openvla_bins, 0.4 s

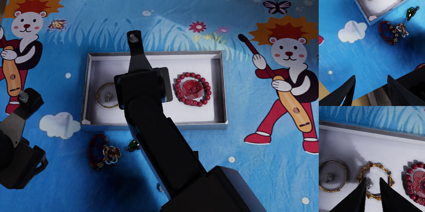R -30 -41 730, -1 -9 100, 99 -17 0, 22. L -221 88 594, 19 21 96, 84 47 -27, 52. Camera 681, -5 -43 -90

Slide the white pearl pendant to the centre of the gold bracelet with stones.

127 129 128 128 128 129 59 128 128 128 128 128 128 133
